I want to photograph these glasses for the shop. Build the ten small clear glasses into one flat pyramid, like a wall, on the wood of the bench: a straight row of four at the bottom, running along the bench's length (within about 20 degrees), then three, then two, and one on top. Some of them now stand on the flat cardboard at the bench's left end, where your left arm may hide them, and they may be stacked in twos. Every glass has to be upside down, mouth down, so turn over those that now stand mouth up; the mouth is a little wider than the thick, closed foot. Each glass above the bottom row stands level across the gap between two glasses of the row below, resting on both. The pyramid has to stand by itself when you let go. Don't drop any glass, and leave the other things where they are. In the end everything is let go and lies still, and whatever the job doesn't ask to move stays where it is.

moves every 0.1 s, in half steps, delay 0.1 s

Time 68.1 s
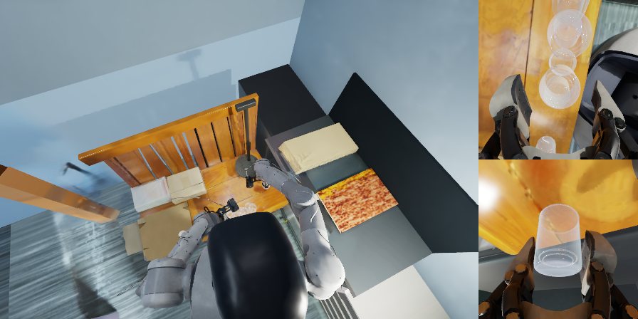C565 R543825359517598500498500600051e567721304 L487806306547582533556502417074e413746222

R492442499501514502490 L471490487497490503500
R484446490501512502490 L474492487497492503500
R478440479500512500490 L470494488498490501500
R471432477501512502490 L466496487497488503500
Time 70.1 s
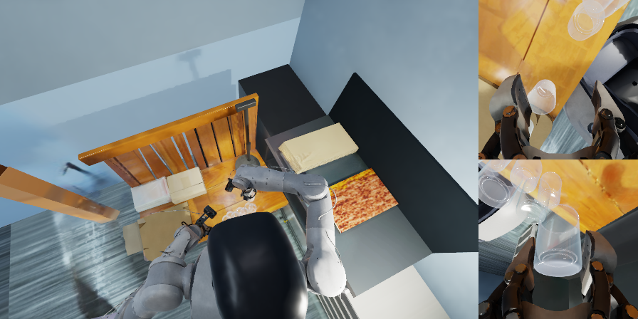C565 R513790328515599492542501591051e571698310 L457807294529588538579501439074e403733203

R469494466502506499490 L473510489497494503500
R466498461500508500490 L475512492497492503500
R458500452500512500490e464486501 L474514490498490501500
R453500448498508501490e457482501 L473514489498490501500
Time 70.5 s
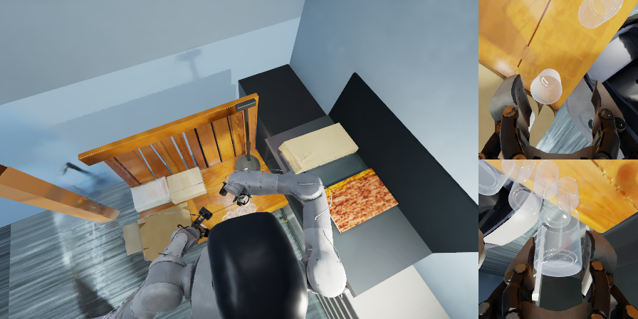C565 R506789320515599492549500587051e565695310 L452810292525589538583501444074e402731201

R466500465502506499490 L477514491497492503500
R485500481 L488508495
R486504480498504501490 L489508496498496501500
R482508478498508501490e479492499 L488510495498494501500
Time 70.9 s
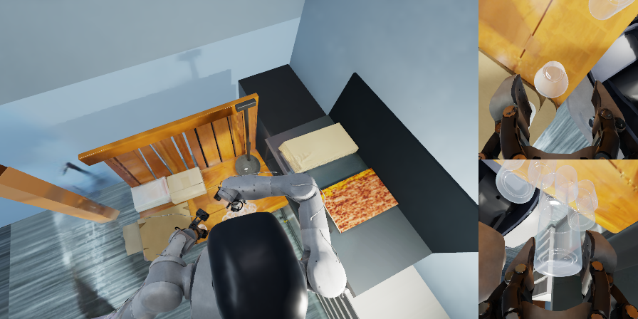C565 R500789314515599492553499585051e559694310 L448812290522590538585501448074e403730199

R481508477498506501490e475490497 L486510496
R488506489502504499490 L489508496500496500500
R490504490 L490508498
R491504489499504498490 L493506498498496501500
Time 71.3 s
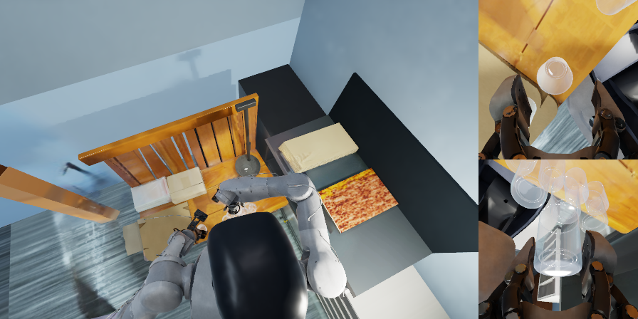C565 R496790310514599491557500582051e556693310 L446813289521590539587501450074e403729198

R492504491 L493504498
R492504491 L496504498
R491502489500502500490e489490499 L496504498500498500500
R491502489500504500490e487488497 L495506497
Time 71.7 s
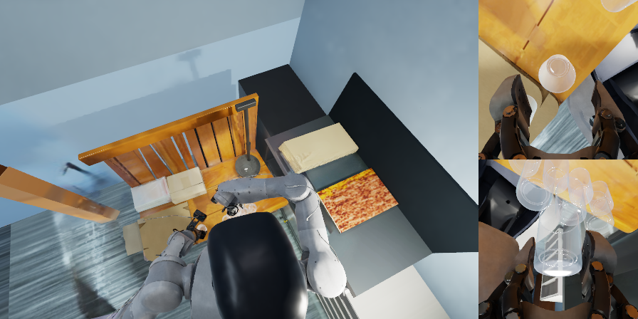C565 R495791308514598490558500581051e555693310 L444814289519590538588502452074e403729198

R497502497 L494504499
hold
Le507504496
Le509504495
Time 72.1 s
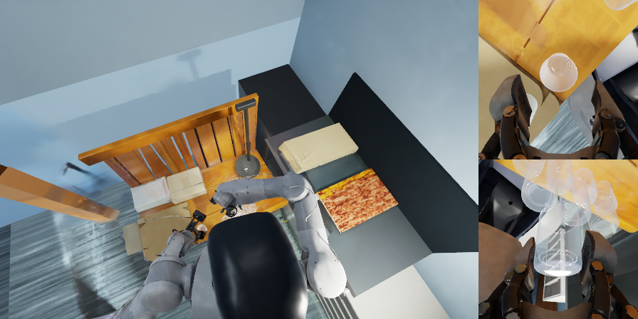C565 R494791307514598490559500581051e553692310 L444814289519590538588502452074e403729198

hold
hold
hold
R497510503 L500524503498498501500
R495520504 L501544507
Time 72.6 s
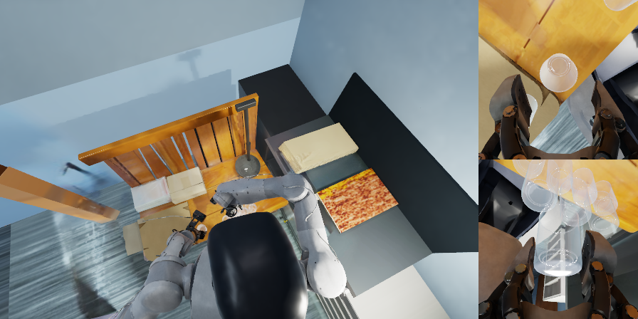C565 R494791307514598490559499580051e553693310 L443815289519590538588502453074e404730197

R497522503 L506552511
R498518501 L506546508
R498512501 L507532505
R498508501 L505522503
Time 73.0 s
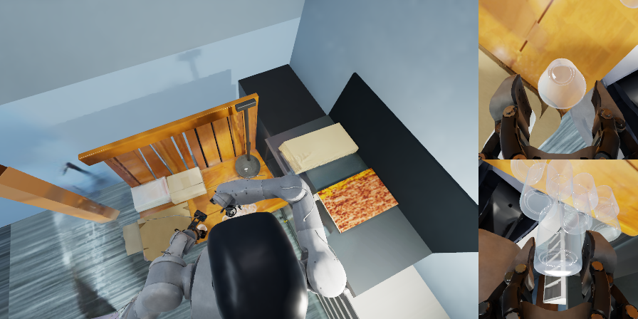C565 R493795308514598490560500580051e552695309 L443824290518591538589502454074e407734200

R500506500 L505520506
R500504500501500502525 L505512503502500499460
R500502500501500502525 L506504501502500499460
R502500499498500501522 L504502499500500500460
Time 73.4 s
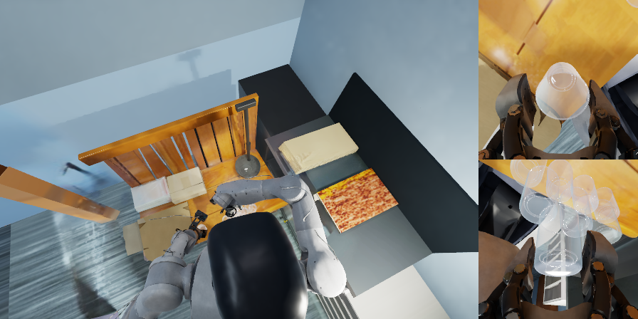C565 R493796308514599490560499580062e551695309 L444827291518590538589502454058e408735201

R500500500498500501505 L503502500500500500460
R500484500 L503482500500500500460
R498470501e498474501 L504462499500500500460
R498476501e497478500 L503468503
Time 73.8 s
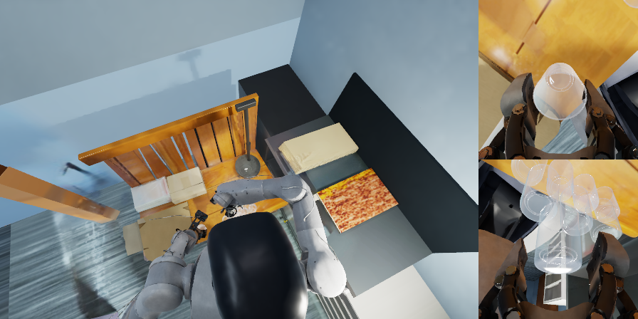C565 R493794308513599489560501580075e552695309 L444825291518591538589502454053e408735201

R500492503 L500488503
hold
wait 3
R500484500497506513500 L511474507501500486490
R498470501494512528500 L520448512503498475490
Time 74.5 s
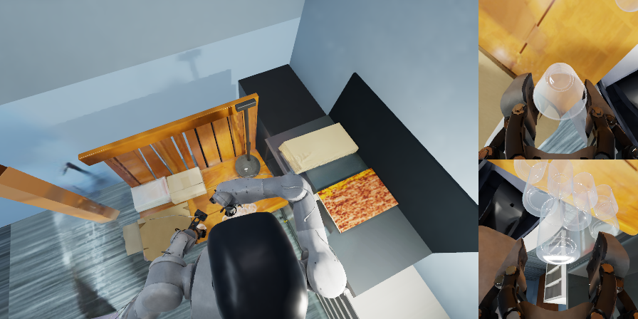C565 R493792308511599489560502580075e554692310 L445822291520590538589500454053e407733200

R499460506495516535500 L519436520506498472490
R498458501495516535500 L521438519507498471490
R500458500492516535500 L522440518506498472490
R501460502492516535500 L525440518506498472490
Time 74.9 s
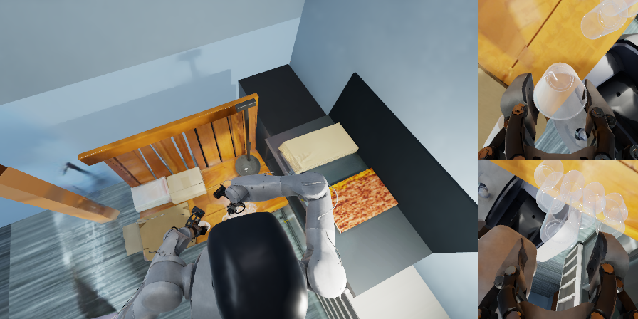C565 R493785309487598486566519572075e572692310 L450810294538583541587482455053e405731198

R503462503492516535500 L526440520506498472490
R504462502492514535500e591534469 L526442520504496471490
R505462503494516533500e587538465 L526442520504496471490
R505462503494516536500 L528442521504498471490
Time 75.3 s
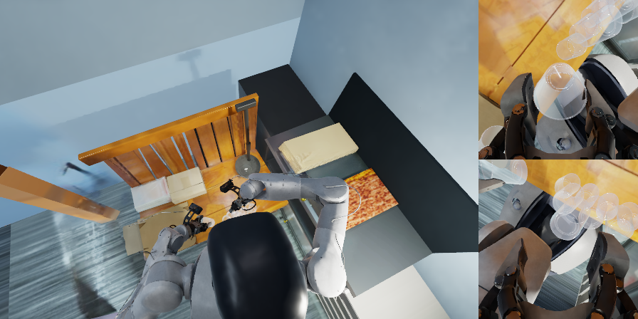C565 R493777310462591485567539564075e590697305 L456797298554571544582464456053e404730197

R507462505494516536500 L528440521504498471490
R508464506492516535500 L529440523506498472490
R509464505492516535500 L531442522506498472490
R511464507494516533500 L531442522506496469490
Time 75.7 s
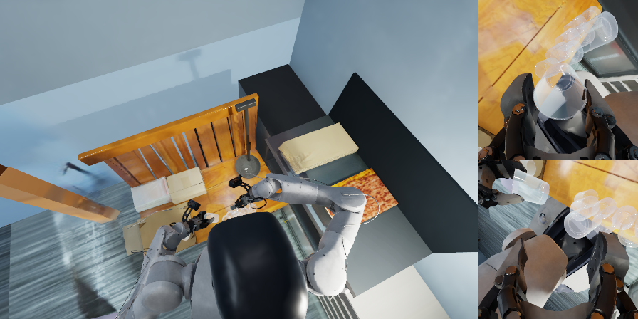C565 R494770311438577486561558554075e605702297 L462785301568557547574448456053e405730198

R512464508494516533500 L531442522506496469490
R512464508494516533500 L529444520504498471490
R513466510494516533500 L531442522504498471490
R512466508492516535500e538526448 L531442522504496471490
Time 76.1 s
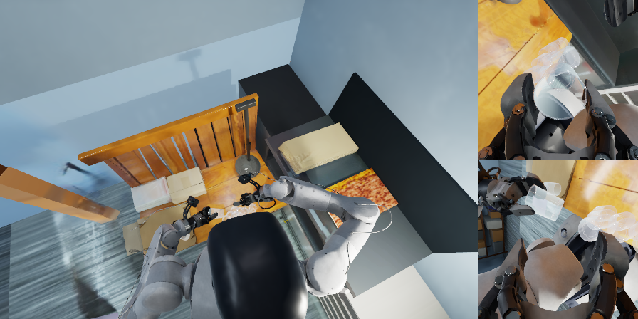C565 R496762313419559492550574545075e615706287 L468773305577539550562435456053e406732199

R515468509492516535500e533526449 L534444519506498469490
R515468509492516535500 L536444519506498469490
R514468511493516532500 L535444521504498471490
R514468511493516532500 L536442519505498468490
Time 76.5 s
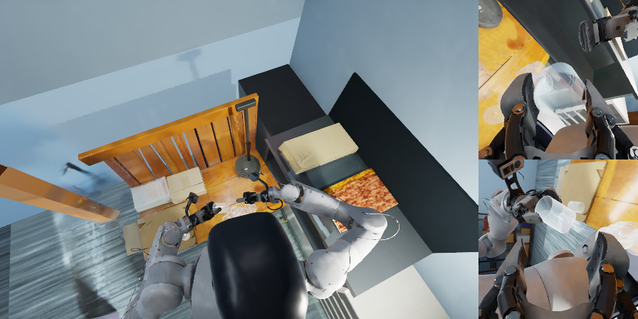C565 R498755315407536499533587536075e621710278 L474762309582520553547424455053e409736201

R516466510494516533500 L535442521505498468490
R516468510494516533500 L536444519504498471490
R509484505495510519500 L522466511503498482490
R511486507495510519500 L523464509503500482490
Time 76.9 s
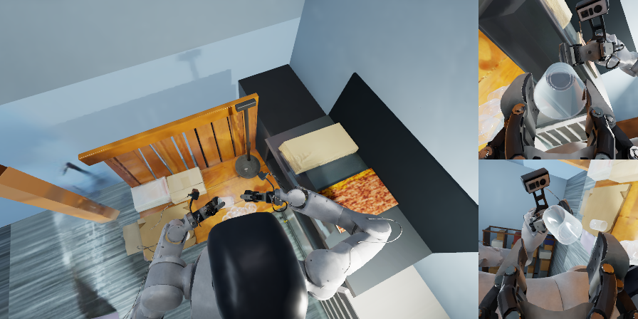C565 R500748317401514508516594530075e624711272 L480751313584502555532417454053e414739203

R513470513494514528500 L531452516504498473490
R510480510495512522500 L530456514504498476490e534522511
R504488505497508515500 L520474509503500485490
R500492503498506510500e498516491 L514482507501500489490
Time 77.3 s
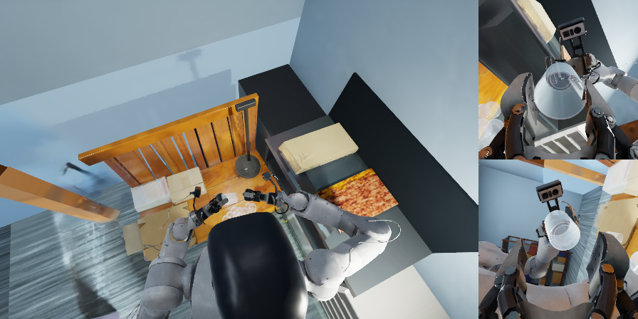C565 R502743318401498516503596526075e625713270 L484743316582488556520415452053e418742205

R500494503498504507500 L512484505501500492490
R498494501499502508500 L511488504502500493490
R498494501499502508500 L510488502502500493490
R500496503499504506500 L510490502501500494490
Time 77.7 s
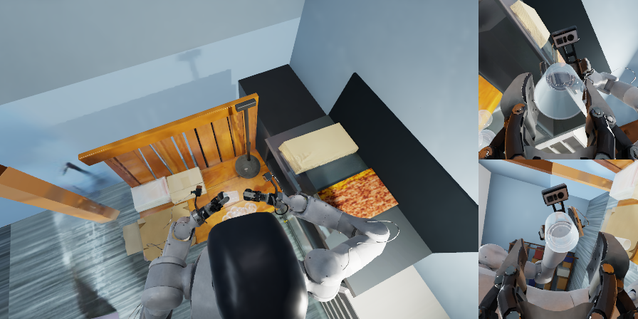C565 R501741319402493518497597525075e625715269 L486741317581484556516414451053e420744206

R501494504499504506500 L508488504501500494490
R498494501499502506500 L508488504501500494490
R500496500 L507492502
L504496499
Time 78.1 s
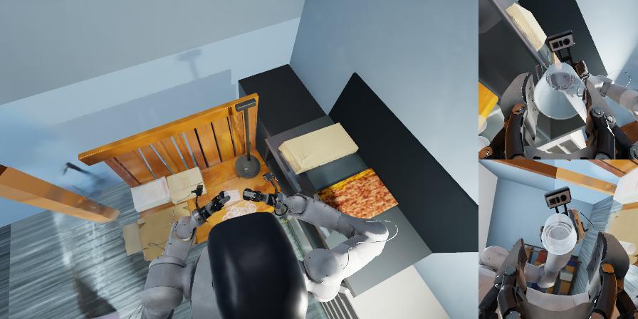C565 R501741319403489520495597525075e624716269 L487739317581481556514414451053e421744206

L503498500
L503498500
L503498500
L503496500
L503496500
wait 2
R479498499
R460498499
R451496491
R453498490
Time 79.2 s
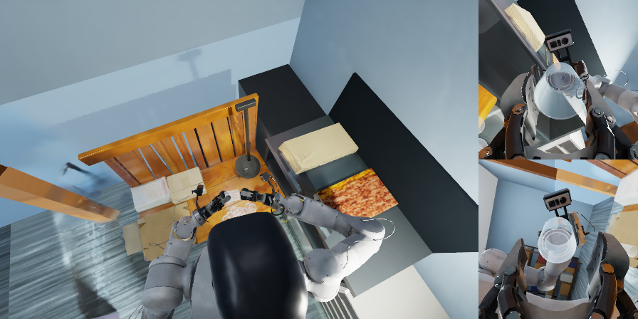C565 R496740319403489521495597525075e622718271 L488739317581481556513414451053e422744206

R464500491
R475500492
R486502496499500498460
R493500495500500500460
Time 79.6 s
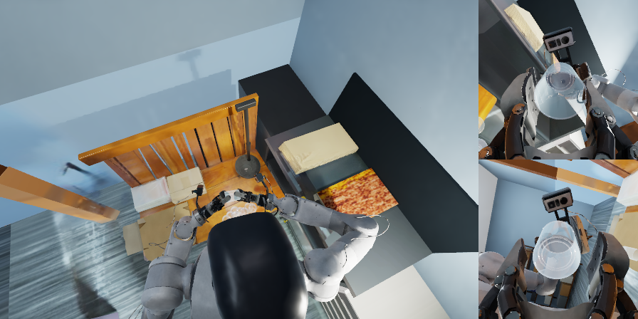C565 R490740318403489521494597525069e619720274 L488739317581481556513414451053e422744206

R497500497500500500460
R497502497500498500460
R497502497500498500460 L500500500502500499523
R497502497500500500460 L499500498502500499523
